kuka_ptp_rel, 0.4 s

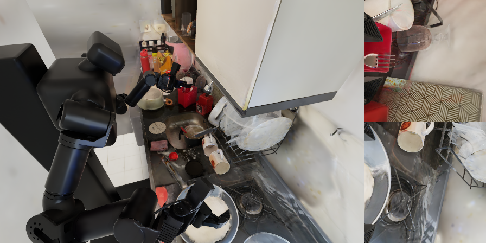R joints 29 -30 -47 -130 -20 49 52, 380 -446 196, 76 30 -58, 38 -92 2, 103. L joints -4 4 14 -132 23 64 33, 524 392 192, 78 43 -45, 48 -88 0, 51. Camera 181 -679 837, 20 72 -67, 96 -27 0

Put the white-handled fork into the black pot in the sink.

L: PTP_REL {A1 -1.49, A2 5.02, A3 -0.80, A4 6.65, A5 4.36, A6 -4.25, A7 -0.09}
L: GRIP(49.9)
